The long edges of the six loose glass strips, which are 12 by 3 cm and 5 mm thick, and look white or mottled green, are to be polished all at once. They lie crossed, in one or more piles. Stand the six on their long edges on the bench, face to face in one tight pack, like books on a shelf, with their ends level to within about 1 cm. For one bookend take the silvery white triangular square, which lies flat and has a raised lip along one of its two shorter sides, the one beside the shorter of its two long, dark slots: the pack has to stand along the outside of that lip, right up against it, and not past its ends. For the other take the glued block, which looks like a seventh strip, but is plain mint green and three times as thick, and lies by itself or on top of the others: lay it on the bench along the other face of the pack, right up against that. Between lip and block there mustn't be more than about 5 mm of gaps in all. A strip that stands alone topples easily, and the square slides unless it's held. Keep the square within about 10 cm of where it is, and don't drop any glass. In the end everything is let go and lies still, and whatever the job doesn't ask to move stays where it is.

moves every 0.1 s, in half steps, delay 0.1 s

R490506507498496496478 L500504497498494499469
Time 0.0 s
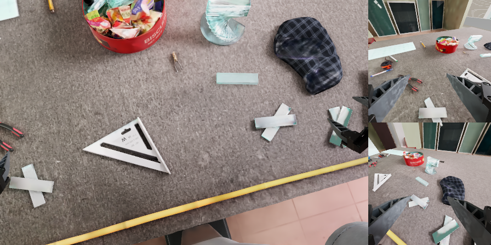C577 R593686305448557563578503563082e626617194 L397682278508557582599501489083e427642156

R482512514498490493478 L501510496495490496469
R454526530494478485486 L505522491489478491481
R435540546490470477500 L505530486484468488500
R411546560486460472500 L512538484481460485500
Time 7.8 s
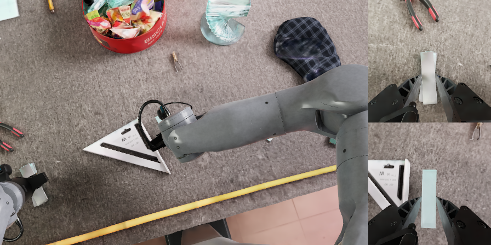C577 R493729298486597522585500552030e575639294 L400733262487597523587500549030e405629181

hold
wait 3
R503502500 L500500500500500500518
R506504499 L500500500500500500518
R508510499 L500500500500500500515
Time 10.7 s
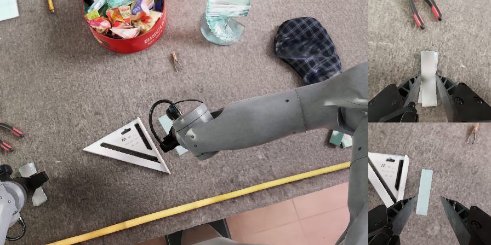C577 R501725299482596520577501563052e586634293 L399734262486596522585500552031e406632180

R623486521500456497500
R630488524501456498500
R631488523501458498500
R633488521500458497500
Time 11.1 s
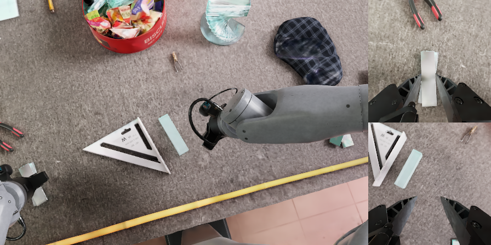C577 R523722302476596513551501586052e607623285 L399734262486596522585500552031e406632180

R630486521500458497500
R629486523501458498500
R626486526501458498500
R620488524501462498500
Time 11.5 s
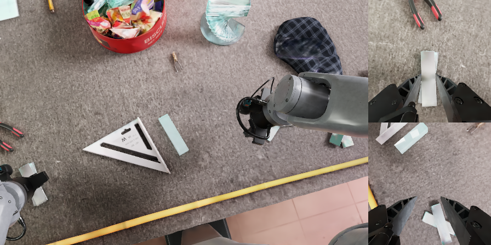C577 R547720304474596504517501599052e621614273 L399734262486596522585500552031e406632180

R612490525503464500500
R587498519501474498500
R565504514501482498500
R531506506500490500500
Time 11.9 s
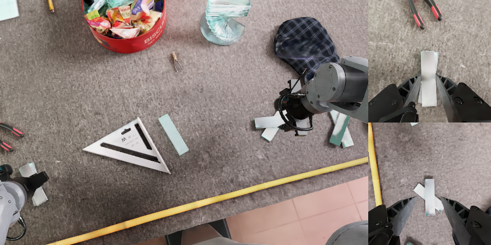C577 R566719308474597498492500600052e627611264 L399734262486596522585500552031e406632180

R516508502
R503506500
R501504498
hold
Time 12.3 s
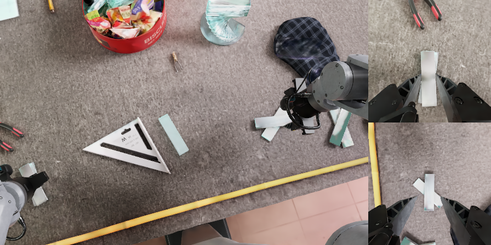C577 R569720308474597497490500599052e627611264 L399734262486596522585500552031e406632180

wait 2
L500496500
L500492500
L500478500
L498466503
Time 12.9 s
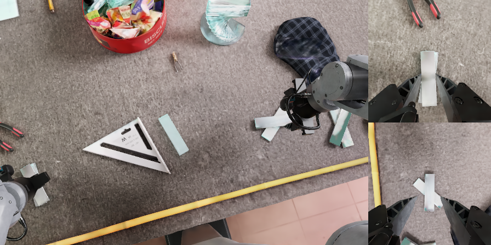C577 R569720308474597497490500599052e627611264 L401734262488597522585499552031e406631180

L504450511502504504490
L516444512502506504490
R500504500 L542452517500514503490
R500508500 L563464520500520503490
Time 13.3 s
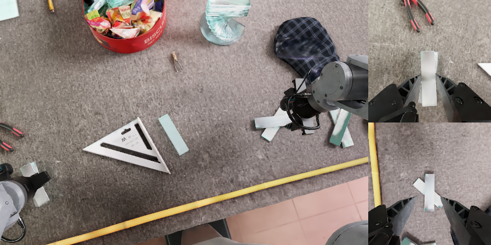C577 R569720308474597497490500599052e627611264 L404726262488597522587500550031e404624181

R496522499 L592480531503526500490
R494532498 L607490534503532500490
R495542496 L619494539504534498490
R495546496 L620494541506534499490
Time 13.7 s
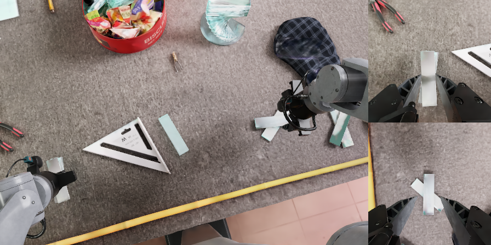C577 R568725309474596498490500600052e625612267 L423724265491597522595501532031e406633182

R498538496 L620494541504534498490
R499528494 L619494539504534498490
R500518497 L616494539504534498490e523558553
R500512497 L619496536504534498490e522550563
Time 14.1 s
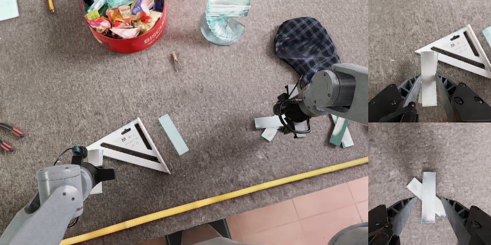C577 R568731308474597497490500599052e623614271 L447724271498597524600501508031e413649188

R500504500 L615494538503534500490
L618494537503534500490
L618496537504532498490
L614500535503532500490e528524592
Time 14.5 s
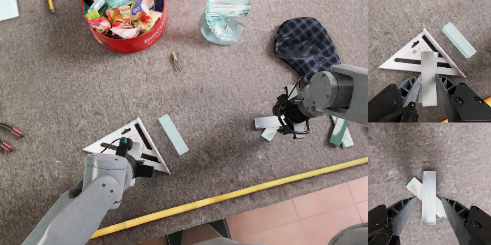C577 R568732308474597497490500599052e622614272 L471724276504597525599500483031e420659200

L612500535502534501490e521508607
L609498538503534502490
L609496538504534501490
L613498537503534500490e542488616
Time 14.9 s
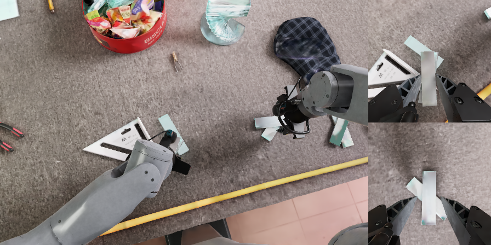C577 R568732308474597497490500599052e622614272 L495725282511597523592500460031e427663219

L606500536502532501490e547478617
L601500540503530502490
L583506533503524502490
L566514526502518501490e547482561
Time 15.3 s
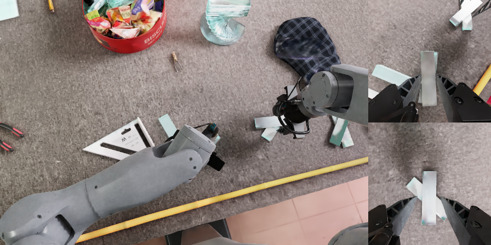C577 R568732308474597497490500599052e622614272 L517726286516597520580499440031e436661239

L538520519502508501490e526480545
L518518519
L505514514
L501508511e501478526
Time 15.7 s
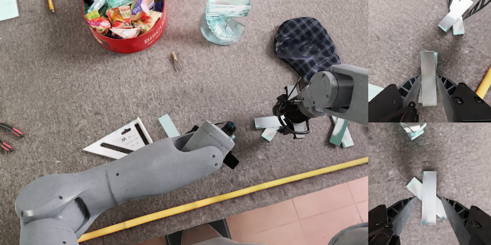C577 R568732308474597497490500599052e622614272 L525730288517597519576500435031e443658247

L498504509e496476522
L492498514
L494496511
L495498509
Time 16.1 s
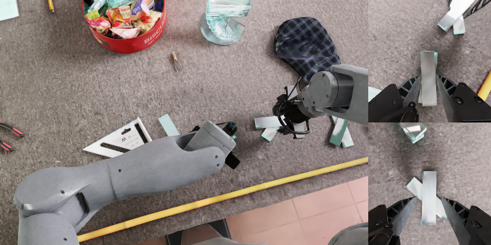C577 R568732308474597497490500599052e622614272 L526731288517597519576500435031e443656249

L497498510
L497498508
L498498506
L499498504
hold
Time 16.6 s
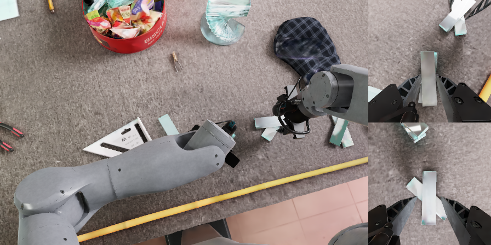C577 R568732308474597497490500599052e622614272 L526731289517597520576500435031e443656249

hold
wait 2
R500502500500500500460 L500502500
R500502500500500500460 L498506499
R498502499500500500461 L498510499e497476520
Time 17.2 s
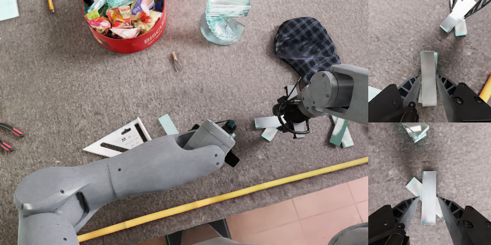C577 R568732308474597497490500599035e622614272 L526731290517597520577500436031e443656250

R500502497500500500471 L500514497500502500490e496468528
R501502498500500500471 L494514501
R501502498500500500471 L497514500
L500510497e504478518
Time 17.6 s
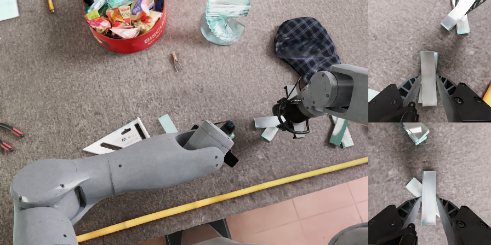C577 R568732308474597497490500599031e622614272 L525733290517596520576500435031e442652253

L502506497e503472525
hold
hold
L500502497
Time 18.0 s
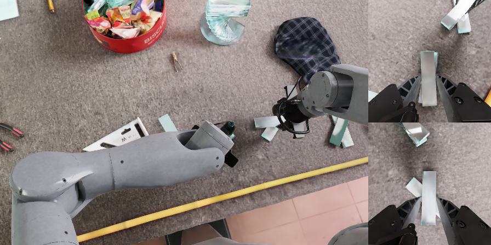C577 R568732308474597497490500599031e622614272 L525734290517596520576500435031e443649256

L500502497
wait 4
R501500498 L500500500500500500535
R501498498 L500500500500500500535
R501496498500488500490 L500498500500500500529
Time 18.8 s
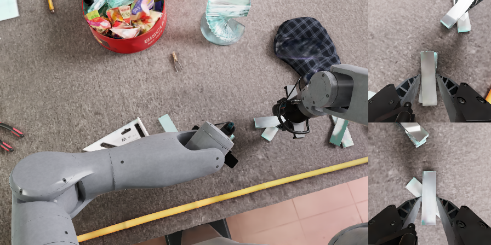C577 R568732308474597497490500599031e622614272 L525734289517597520576500435045e443648256

R500496500500478500490 L500496500500500500510e502476517
R500496503500466500490 L500486497e497470520
R502496504500456500490 L496476499
R502498504501450498490 L489472489506504495500
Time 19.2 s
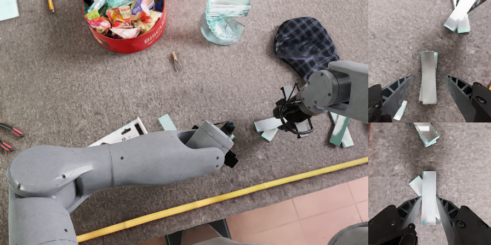C577 R568732307475596492471500596031e621614274 L525732289517597520576500435064e442645258

R502498504501448498490 L480472480510504490500
R502498504500448500490 L466478466514504485500
R504500505500452500490 L460486460517504485500
R502502504501464498490 L452492451517504485500
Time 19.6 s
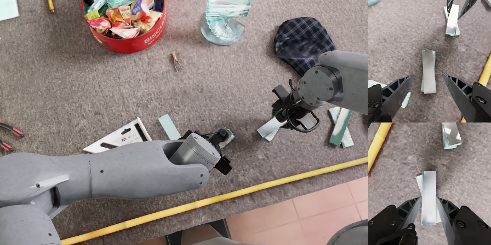C577 R568732307479596484438500578030e617613278 L521727286525592529574500433064e432643253

R500502503501474498490 L456494449516504482500
R502502501500484500490 L458496450514502485500
R502502504500494500490 L460498454513502487500
R502500501 L473498466507502490500
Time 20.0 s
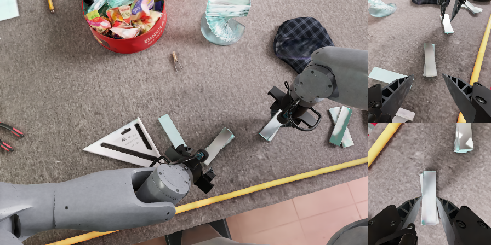C577 R568732308482596481426500567030e614613281 L513725278537584540572501431064e419640242

L478502476502500494500
L495498491
L498500493
L501498496
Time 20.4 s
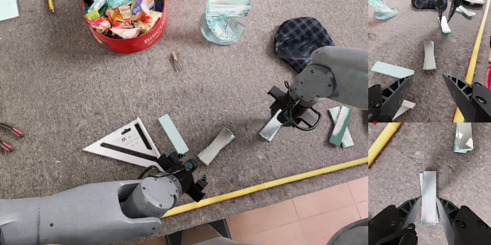C577 R568732308482596481426500567030e614613281 L510725275540582542572500431064e414638236

L501498496
hold
hold
R502500501500500500518
R502500501500500500518
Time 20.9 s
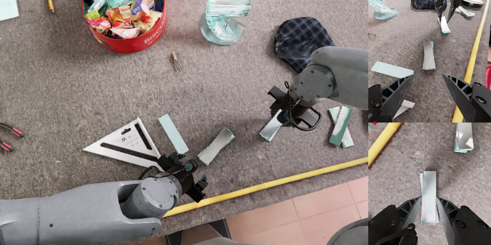C577 R569732308482597481426500567031e614613281 L510725275540582542572500431064e414638236

R500500500500500500516
hold
hold
hold
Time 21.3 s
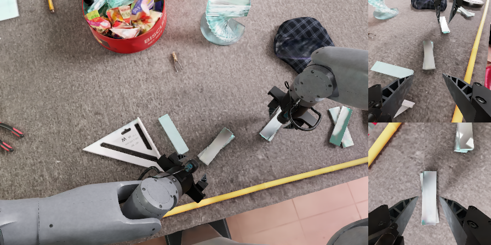C577 R569732308482597481426500567047e614613281 L510725274540582541572500431064e414638236

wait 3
R499502502
R500506500
R500508500
R500508497
R500508497500498500500
R500506497
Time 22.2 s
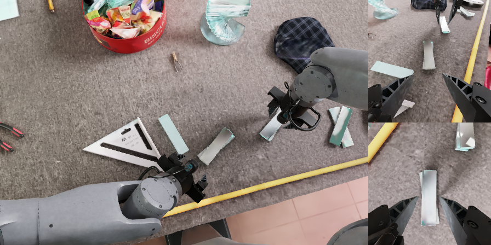C577 R569734308482597481426500567047e614613281 L510725274540582541572500431064e414638236

hold
hold
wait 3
R500500500500500500460
R500500500500500500460
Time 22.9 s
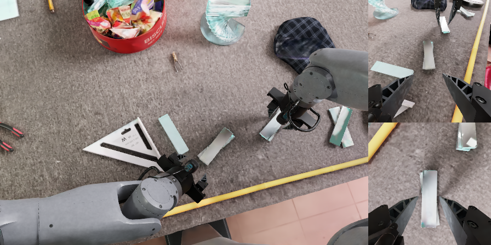C577 R569734308482597481425500567041e613613282 L510725274540582541572500431064e414638236

R500502500500500500466
R500502500500500500470
R500502500500500500470
R500502500500500500470
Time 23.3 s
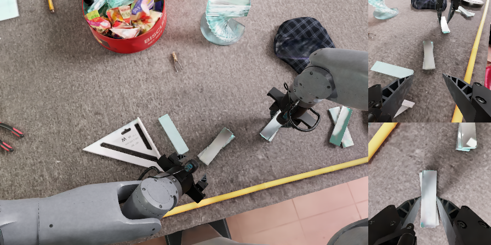C577 R569734308482597481425500566032e613613282 L510725274540582541572500431064e414638236

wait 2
R500498500
R500494500
R498482499
R496470499
R478464496
R463462492
R435468483500504500490
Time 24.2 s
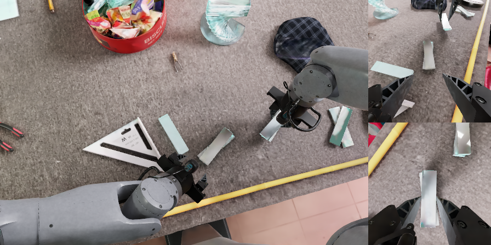C577 R567729306483597480425501567032e614611281 L510725274540582541572500431064e414638236

R415476480502508501490
R394486471500506503490
R386494468500506503490
R394502467499504502490
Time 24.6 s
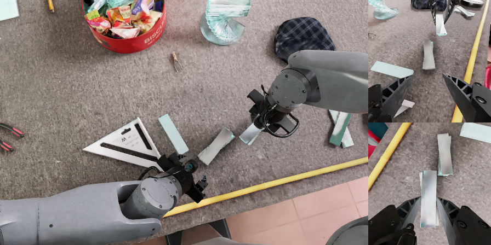C577 R550726302482597482430500572032e611611284 L510725274540582541572500431064e414638236

R404506467499504502490
R428508475
R447508480
R471506488
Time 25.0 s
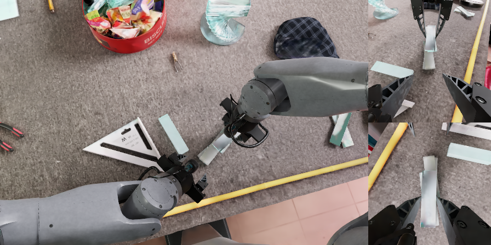C577 R534727297481597482432500574032e602613291 L510725274540582541572500431064e414638236

R482504494
R493502500
R496500502
R498498503
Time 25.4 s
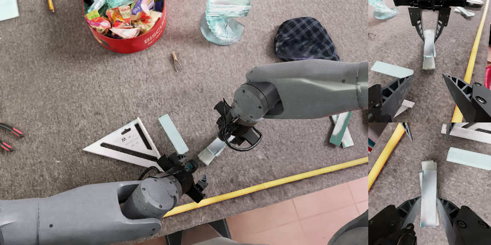C577 R531728295481597482432500573032e599614292 L510725274540582541572500431064e414638236

R496498502
R497498500
R497498500
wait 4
R497500498
R492500494
R484502485
R477504477
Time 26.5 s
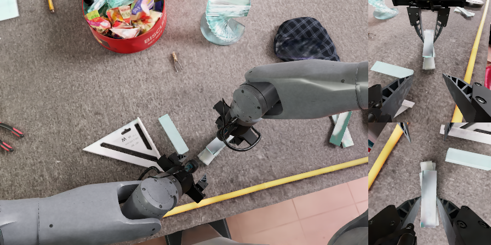C577 R530728295481597483433500574032e599614292 L510725274540582541572500431064e414638236

R475508473
R477510475
R483512479
R490512487
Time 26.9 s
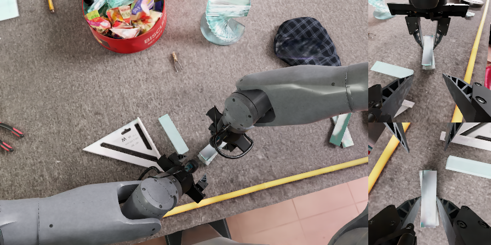C577 R526730291481597483432500574032e596616293 L510725274540582541572500431064e414638236

R496508495
R498506499
hold
hold
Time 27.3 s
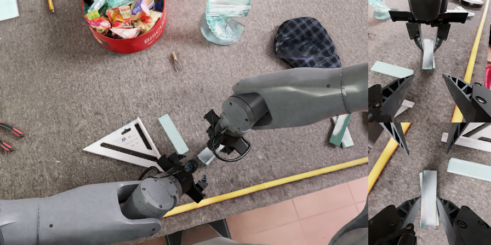C577 R525731290481596482432500573032e595617294 L510725274540582541572500431064e414638236

hold
hold
R500502500500500500530
R500500500500500500530
R500500500500500500525
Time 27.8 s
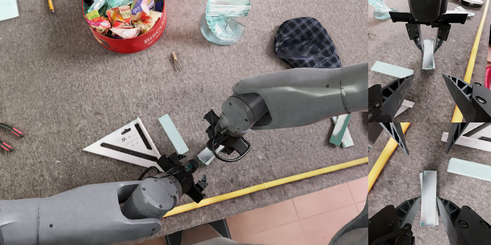C577 R525731290481596482432500573043e595617294 L510725274540582541572500431064e414638236

R500500500500500500507
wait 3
R500498500
hold
R502488501
R503476500
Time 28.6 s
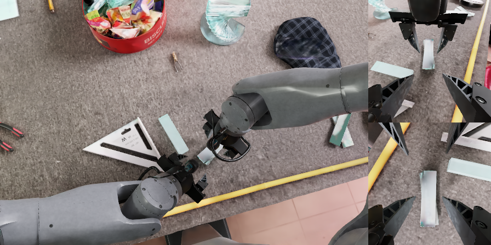C577 R525731290481596482432500573059e595617294 L510725274540582541572500431064e414638236

R518468503500496500500
R534464508501494498500
R566472516501490498500
R589478518501484498500
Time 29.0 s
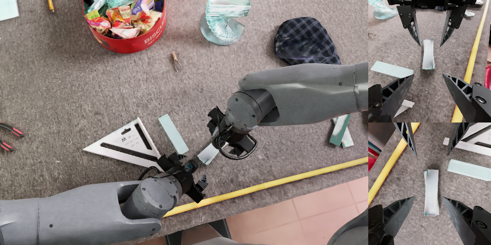C577 R529725290481597482429500570059e600613292 L510725274540582541572500431064e414638236

R611486522501482498500
R617488525503482500500
R625492525504482498500
R623492527501482498500
